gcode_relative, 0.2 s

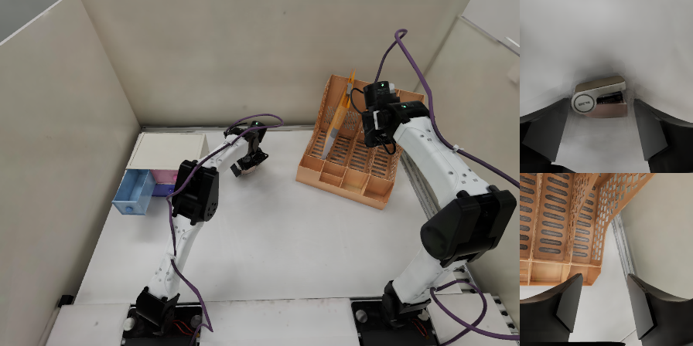R 416 -344 263, 58 -53 -61, -26 -84 48, 54. L 519 86 23, 48 18 -86, 54 -83 12, 81. Camera -124 53 795, 62 -2 -78, -3 -100 0

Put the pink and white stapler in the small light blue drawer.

T1 G91 G1 X0.0 Y0.0 Z0.0 A0.0 B0.0 C0.0 S54.6
T2 G91 G1 X-1.0 Y0.9 Z2.1 A0.1 B0.6 C1.8 S82.1
